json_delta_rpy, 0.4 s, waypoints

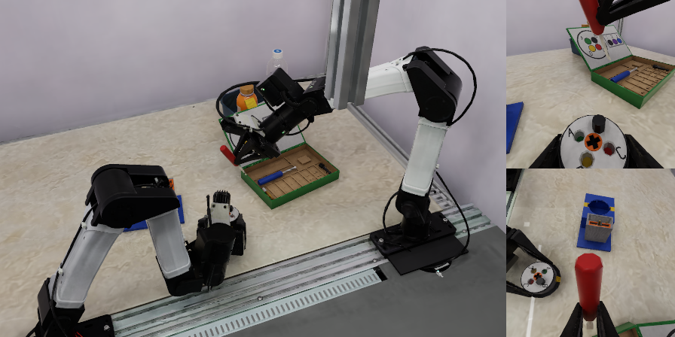R 245 -56 155, 13 75 -65, 99 -7 11, 15. L 163 3 58, 87 -48 -14, -48 -88 0, 56. Camera -643 245 909, 72 -27 -64, -36 -93 -1

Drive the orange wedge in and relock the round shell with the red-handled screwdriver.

{"right": {"position": {"x": 24.2, "y": -50.0, "z": -41.0}, "rotation": {"roll": -25.7, "pitch": 4.5, "yaw": 3.7}, "grip": 0.00}, "left": {"position": {"x": -0.2, "y": -0.1, "z": 0.0}, "grip": 0.16}}
